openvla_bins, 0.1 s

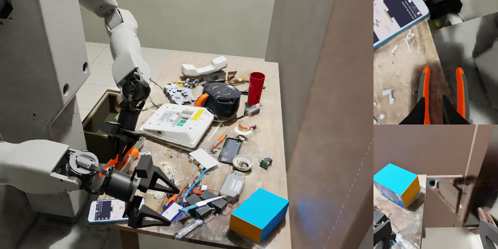R -37 181 772, 92 38 8, -18 61 -77, 89. L -209 98 1040, -28 96 7, -89 -28 36, 17. Camera 777, 2 -80 -61

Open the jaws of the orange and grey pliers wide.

128 128 128 128 128 128 253 127 129 128 128 128 128 52
